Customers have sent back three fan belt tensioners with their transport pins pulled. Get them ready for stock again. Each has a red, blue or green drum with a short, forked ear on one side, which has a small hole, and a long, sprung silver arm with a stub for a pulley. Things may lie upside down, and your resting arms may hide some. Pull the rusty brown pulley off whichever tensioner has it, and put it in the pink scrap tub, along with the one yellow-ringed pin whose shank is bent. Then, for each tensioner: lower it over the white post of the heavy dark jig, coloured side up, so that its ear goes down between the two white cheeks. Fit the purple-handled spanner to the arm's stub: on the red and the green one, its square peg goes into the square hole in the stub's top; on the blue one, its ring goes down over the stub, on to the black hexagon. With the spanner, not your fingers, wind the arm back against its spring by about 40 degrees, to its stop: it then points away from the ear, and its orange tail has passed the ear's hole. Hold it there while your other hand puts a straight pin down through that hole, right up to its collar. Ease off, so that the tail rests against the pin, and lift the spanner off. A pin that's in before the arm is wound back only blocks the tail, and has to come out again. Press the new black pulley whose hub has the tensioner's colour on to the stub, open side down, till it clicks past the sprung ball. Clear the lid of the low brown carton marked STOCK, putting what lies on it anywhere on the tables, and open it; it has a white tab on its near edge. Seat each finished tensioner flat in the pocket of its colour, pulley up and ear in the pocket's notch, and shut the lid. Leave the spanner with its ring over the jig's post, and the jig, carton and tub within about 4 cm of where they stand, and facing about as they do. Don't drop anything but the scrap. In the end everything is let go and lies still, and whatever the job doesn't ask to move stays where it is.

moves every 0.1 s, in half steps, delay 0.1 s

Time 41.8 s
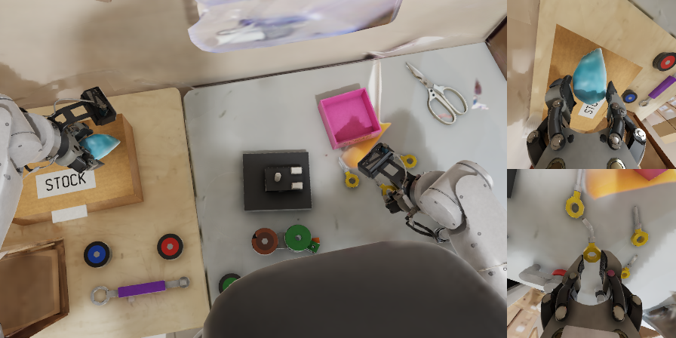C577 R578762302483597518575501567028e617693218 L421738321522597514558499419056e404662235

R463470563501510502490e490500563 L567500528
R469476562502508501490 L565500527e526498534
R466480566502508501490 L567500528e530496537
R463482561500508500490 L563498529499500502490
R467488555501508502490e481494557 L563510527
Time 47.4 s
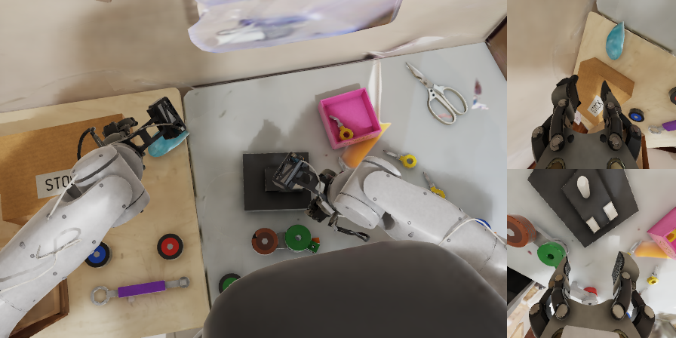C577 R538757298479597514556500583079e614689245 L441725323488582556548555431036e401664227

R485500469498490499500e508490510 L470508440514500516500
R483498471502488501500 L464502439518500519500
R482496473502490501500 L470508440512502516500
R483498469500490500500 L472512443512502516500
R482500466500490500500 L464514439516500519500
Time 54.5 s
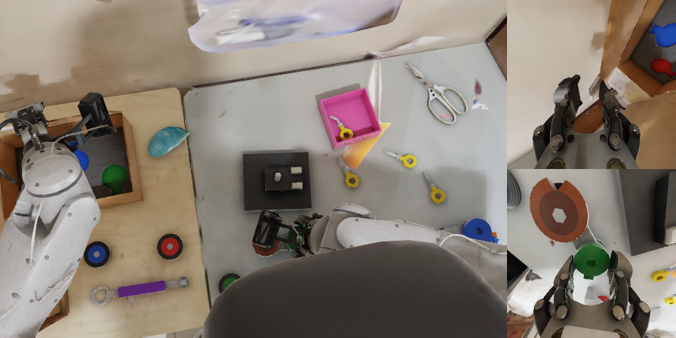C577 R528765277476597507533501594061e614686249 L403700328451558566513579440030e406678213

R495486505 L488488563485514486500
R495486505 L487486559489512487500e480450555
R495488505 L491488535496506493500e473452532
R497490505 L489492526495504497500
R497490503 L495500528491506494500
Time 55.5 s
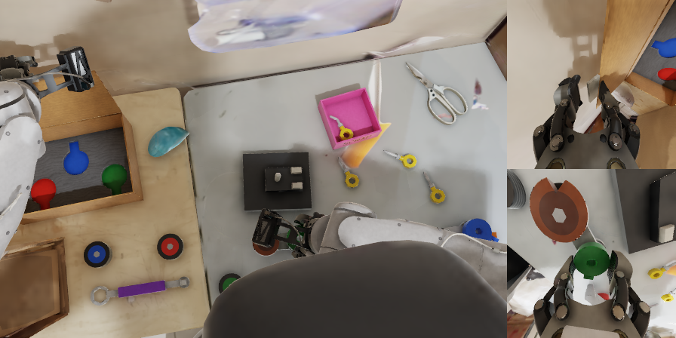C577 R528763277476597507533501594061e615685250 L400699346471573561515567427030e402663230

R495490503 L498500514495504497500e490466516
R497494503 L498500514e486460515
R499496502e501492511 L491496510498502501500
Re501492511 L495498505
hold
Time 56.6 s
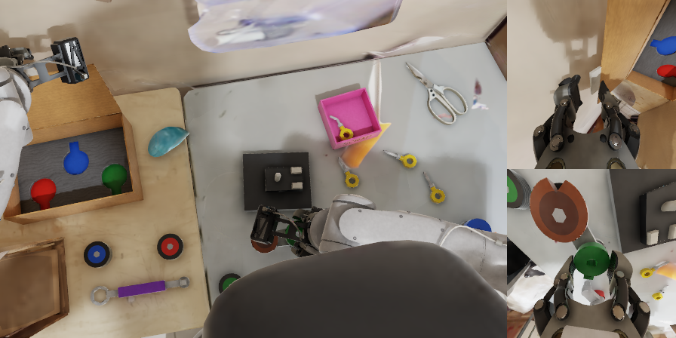C577 R527758280476597506527501596061e615683253 L401693346474576559515564424030e399656232

R486460529501486502490 L514476448500500500522e463458459
R490464529502490501490 L515502436498500501522
R490470524502490501490 L520518433494502498514
R492472523502490501490 L522532440490502497500
R492472523502490501490e497476528 L524540446490502497500
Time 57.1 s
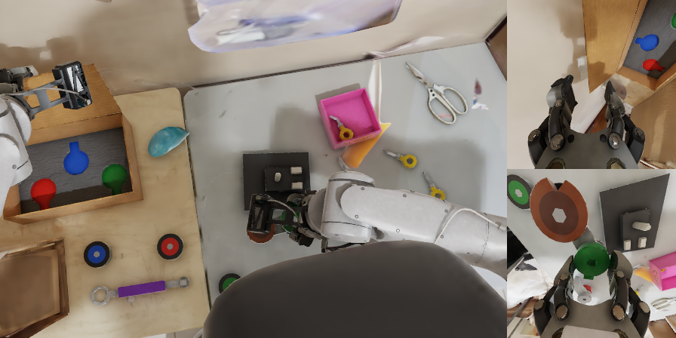C577 R524749287474596504515500599061e614680258 L405690332475578558516562423051e392650223

R491472525502490501490e496474532 L528548447488502497500
R497482518502494501490 L517532465492500498500e493486488
R497488520502494501490 L517530465492502498500e492484490
R495486519500492500490 L522534456488502497500
R492482529502492501490 L528546447486502496500
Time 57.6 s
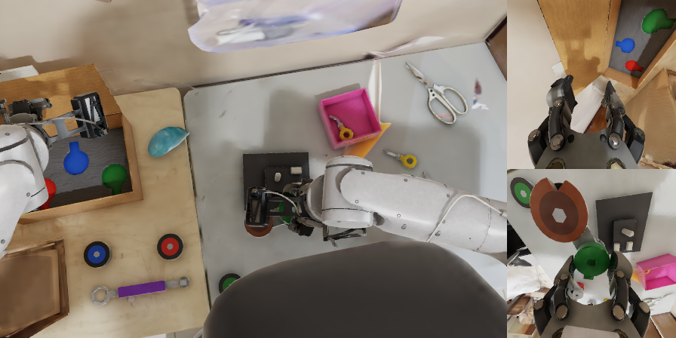C577 R523744291473596503507499600061e613676263 L411699322478583552517556419051e390648218

R490480529502490501490e489476528 L528550447486502496500
R490480529502490501490e490474529 L529550445486502496500
R490480530502490501490 L529548445486502496500
R493488519 L517530465492502498500
R494496515500496500490 L517530465493500496500
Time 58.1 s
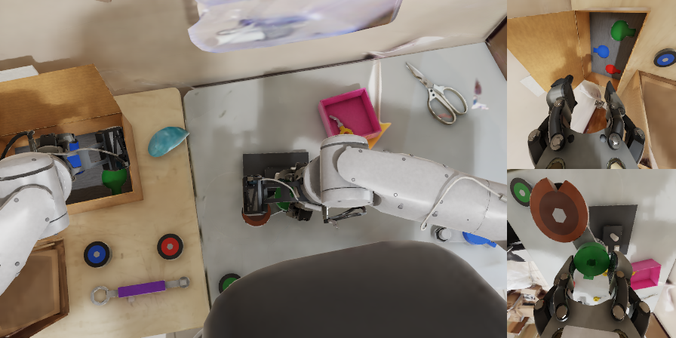C577 R521740297472596502499498600061e611672268 L418710310481588543517546413051e390649215

R494498515500494500490 L524540455489500495500
R493498519e492484516 L529550444485502496500
R495498511e496482515 L517530465490502497500
R497498512502496499490 L517530465490502497500
R496498515 L524538455489502495500
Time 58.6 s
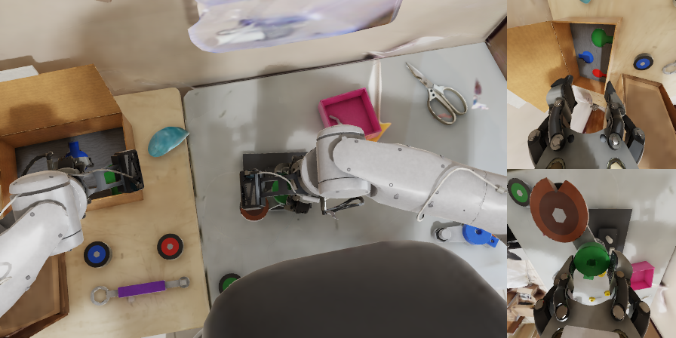C577 R520739300472596501495498600061e609670270 L423718301485592536518538409051e390650213

R493498519500496500490 L532548442487502495500
R493498519499494502490 L529548444487502495500
R493498519501494502490 L529548444485502496500
R493496519 L529548444485502496500
R495496513 L522530464493502496500
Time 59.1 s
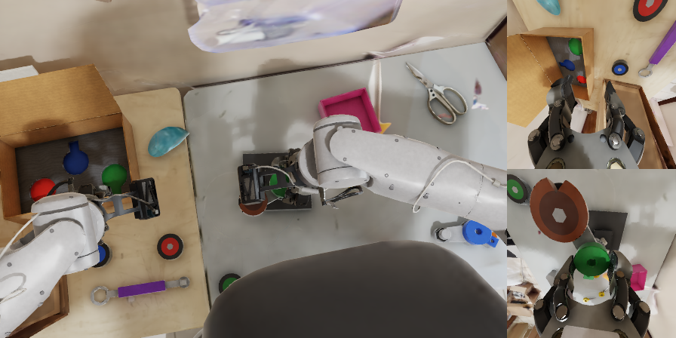C577 R519739304471596500490497599061e607669272 L430729288489596526518528405051e390651211

R495496513500496500490 L522530464493502496500
R494498515e490486514 L524538455489502495500
R493498519502496501490e490486514 L531548444485502494500
R496498514 L522530464490502497500
R497502510 L522530464493502496500
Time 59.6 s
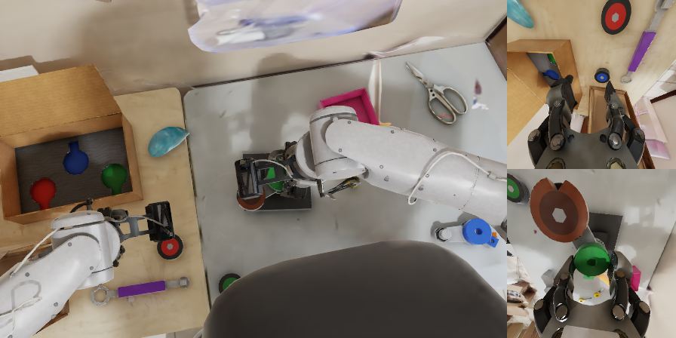C577 R517739307471596500487497599061e606667274 L435738278493598518517519403051e391654210

R496508507500498500490 L526538455491502496500e502506501
R496510509 L532548442485502494500e504510501
R496510509500498500490 L533544447487502495500
R496510509 L531546446487502495500
R498510508500496500490 L530544448489502495500
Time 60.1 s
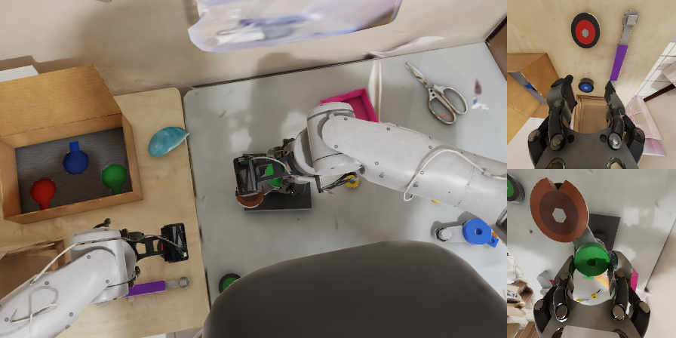C577 R517741309471596499485496599061e604668274 L442747267497600509516509402051e392657210

R498506506 L519530466492502498500
R498506506 L516524471492502498500
R497506505 L513522472495500497500
R499506504 L516522471495500497500
R499504502 L513518474494502498500
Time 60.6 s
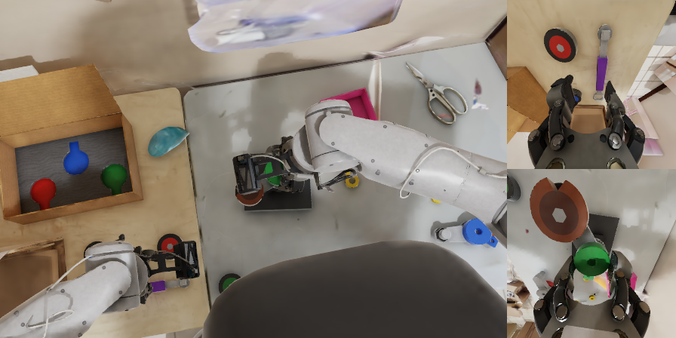C577 R516742310471596499484496599061e603668275 L447755259500600503515503401051e393660209

R499504502 L511516480
R498504501 L508512486496500499500
R498504501 L508512486
R498504501500498500490 L507510487496500499500
R499504502 L508510486
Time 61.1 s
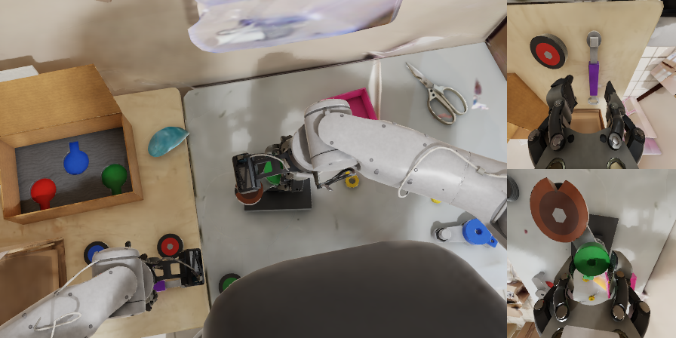C577 R516743311471596499483496599061e602668275 L449758256501600500515500401052e394662209

R499504502 L508510486497500497500
L505508489
L502504494
L499502496
L501502496
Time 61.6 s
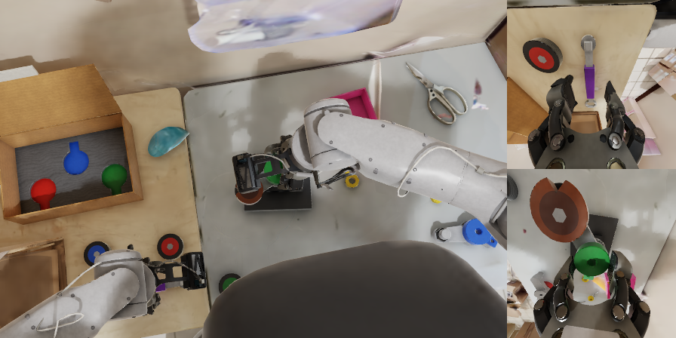C577 R516743311471596499483496598061e602668275 L450759254502600499515499401051e394662209

hold
hold
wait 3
R500504500
R502512501498498499490
R502512501
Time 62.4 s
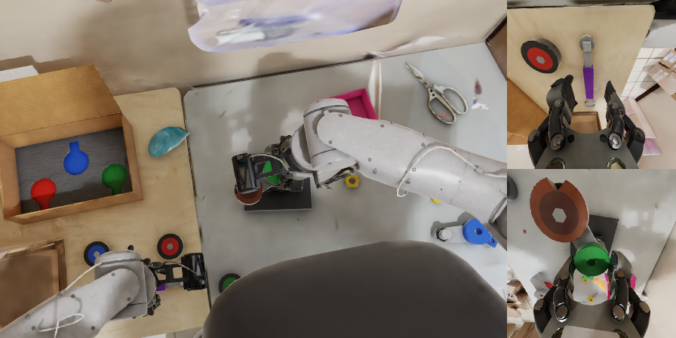C577 R516744311471596499482496598061e602668275 L450759254502600498515498401052e394662209

R502514501
R500516500498498499490
R502514499
R502514499
R501516498
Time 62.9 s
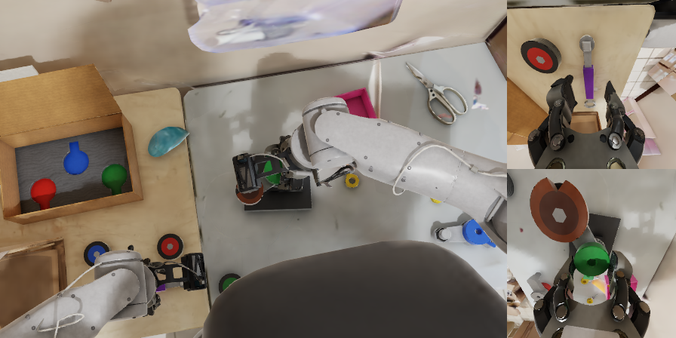C577 R516746312471596497481497598061e601669275 L450759254502600498515498401051e394662209

R501516496
R500500500
R500500500
R498498501
hold
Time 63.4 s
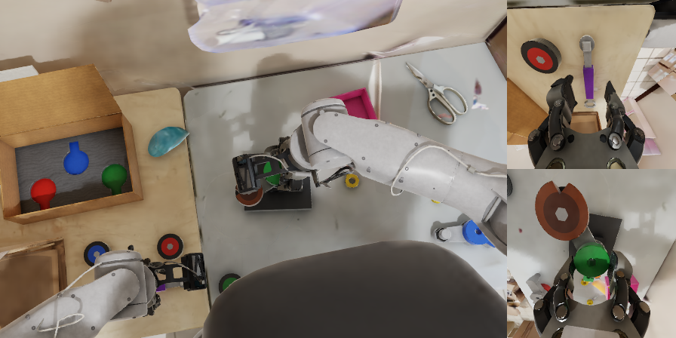C577 R516748311471596497481498598061e600669275 L450759254502600498515498401052e394662209

hold
hold
R499506502
R499512502
R500512500
R500500500
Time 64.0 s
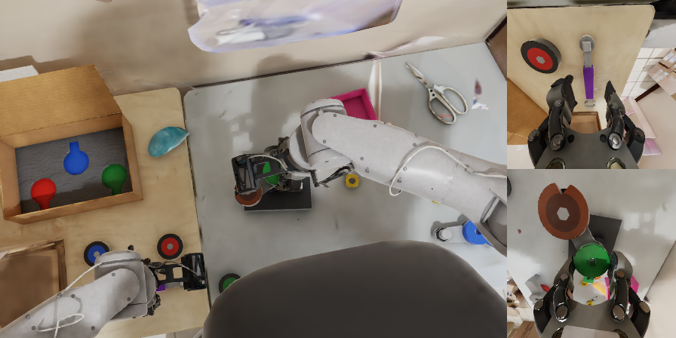C577 R515749311471596497481498598061e600670275 L450759254502600498515498401052e394662209

R500500500
hold
hold
R500492500 L501516504501500502500
R500484500 L504534507
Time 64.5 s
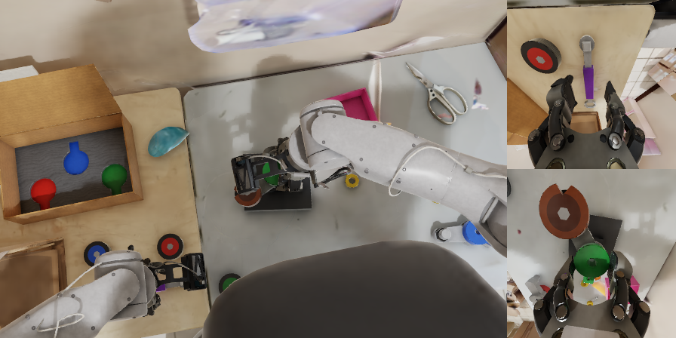C577 R515749311471596497481498598061e600670275 L450760254502600499515499401052e394663209

R500476500 L505540503
R501476502 L502536501
R501478502 L501526498
R501478502 L501516498
R502478501 L502508501500500500460
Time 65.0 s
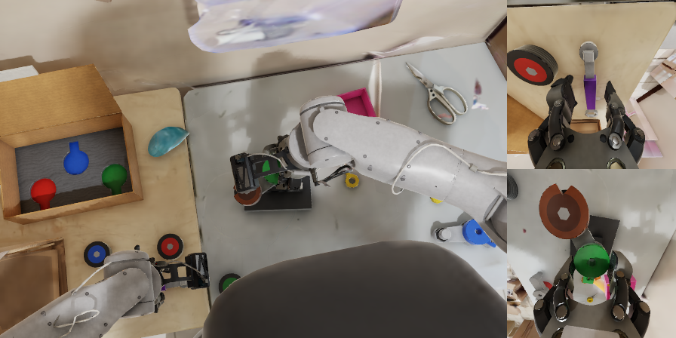C577 R515744311471596497481498598061e600668276 L450768255501600499515499401052e397667210

R501476502 L502502501500500500460
R501492502 L502500501500500500461
R501506502 L499500502500500500479
R502514499 L500500500500500500479
R503514497 L500500500500500500479
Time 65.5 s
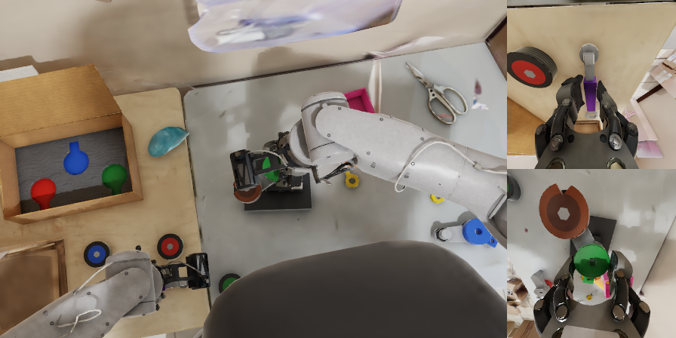C577 R515742312471596498481497598061e601667276 L450768254501600499514499401022e397667210

R501510496 L500490500
R501508496 L500482500
R499506496 L499480504
R499504496 L498480508
R499504496 L497482505
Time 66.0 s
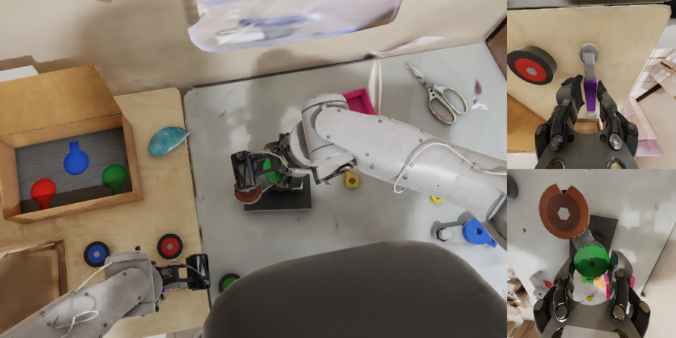C577 R515743312471596497481497598061e601668276 L451766254501600498514498401022e397666210

R501506496 L497482505
R501506496 L497482505
L498486506
L498492506
L499496504
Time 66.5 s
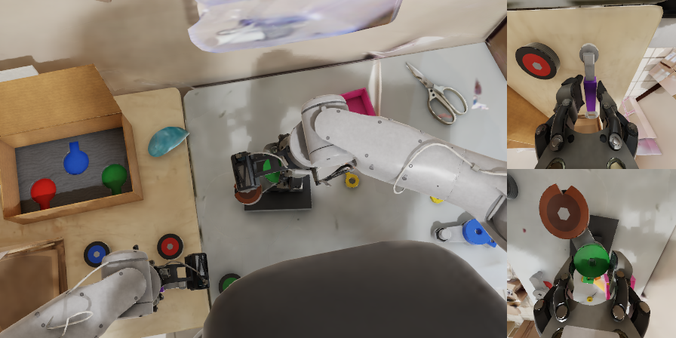C577 R515744311471596497481497598061e601668276 L451763254501600498514498401022e396665210

L499496504
L499496504
L497498503
hold
hold
hold
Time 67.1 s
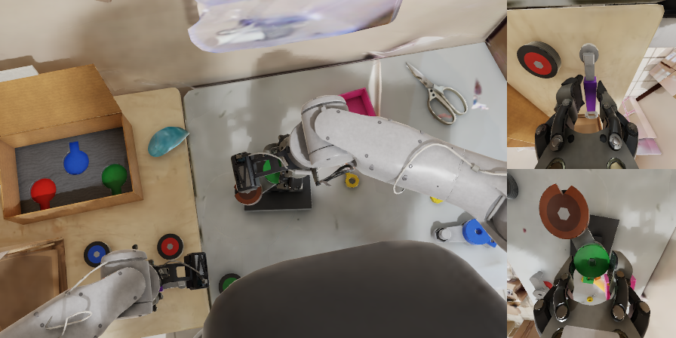C577 R515744311471596497481497598061e601668275 L450762254500600499514499401022e396665210

hold
R502494501496498515490
R502490501490498530490
R513500507493502519490
R513512507498502506490
R502512501
R502506501
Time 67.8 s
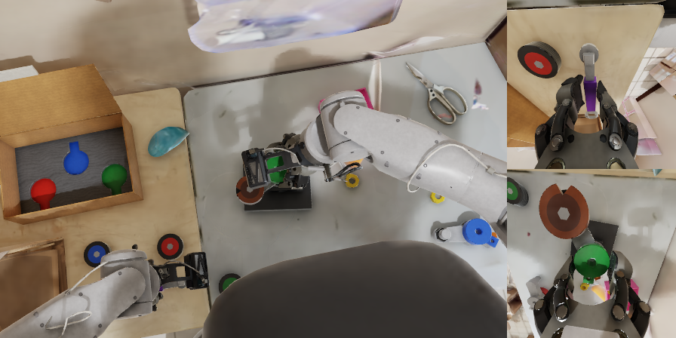C577 R516744311458591492480499598061e605669273 L450762254501600499514499401022e396665210

hold
hold
hold
R501504502
R502510501500502500490
R502512501
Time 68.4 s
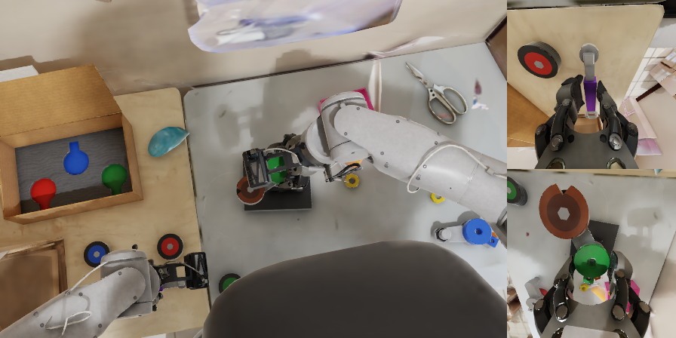C577 R516746311458590493480499598061e605669273 L450762254501600499514499401022e396665210

R501512498
R501514498
R499512498
R497512497
R498514499
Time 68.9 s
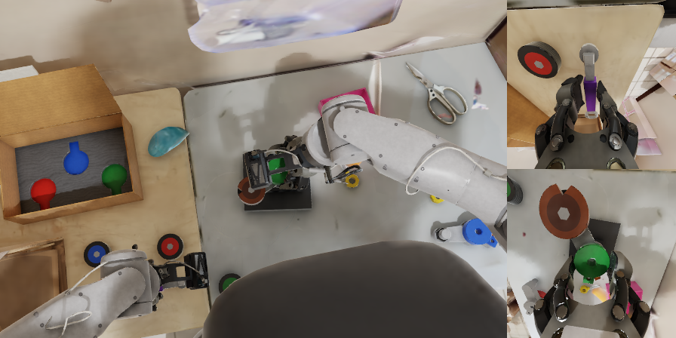C577 R516748312458590493481499598061e605670272 L450762254501600499514499401022e396665210

R501514498
R500514500e497494505
R500516500e496494507
R500512500
R500512500
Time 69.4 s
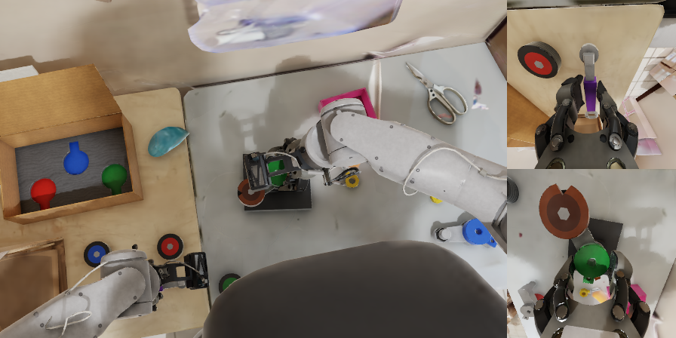C577 R516752311458590493481499598061e604670273 L450762254501600499514499401022e396665210

R500514500
R500514500
R500514500
R500514500
R500512500
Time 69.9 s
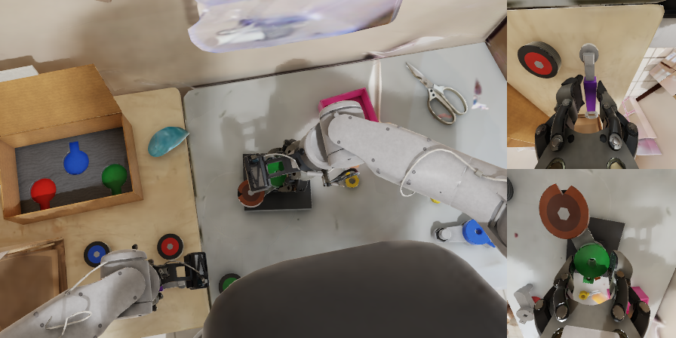C577 R516755311458590493481499598061e603671272 L450762254501600499514499401022e396665210

R500514500
R500516500
R500512500e497494505
R500506500e498492506
hold
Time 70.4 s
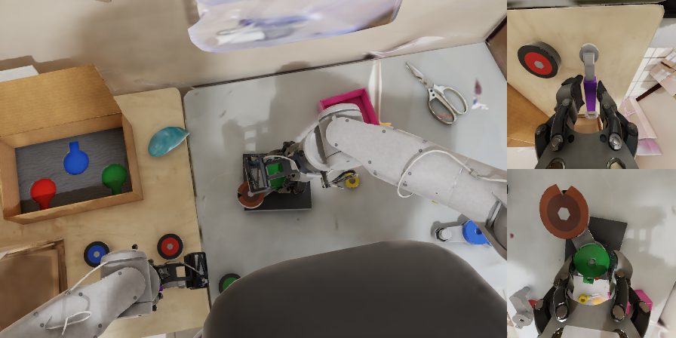C577 R516757311458590493481499598061e602672273 L450762254501600499514499401022e396665210

hold
hold
R500500500
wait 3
R500500500500500500518
R500500500500500500518
R500500500500500500515
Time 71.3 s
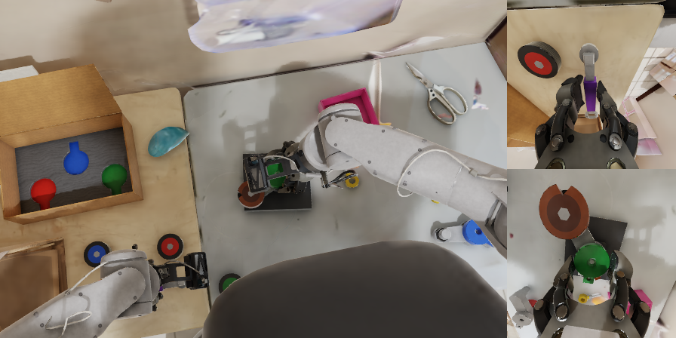C577 R516757311458590493481499598068e602671273 L450762254501600499514499401022e396665210

hold
hold
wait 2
R500468500
R500436500
R473430485500490506500
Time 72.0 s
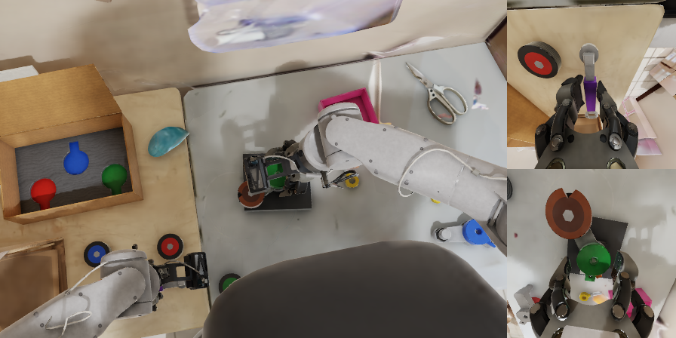C577 R516754311458591492480500598077e603670273 L450762254501600499514499401022e396665210

R449442466497482510500
R448468462496482509500
R461484475498488506500
R475496483499494504500
R481498485499494504500
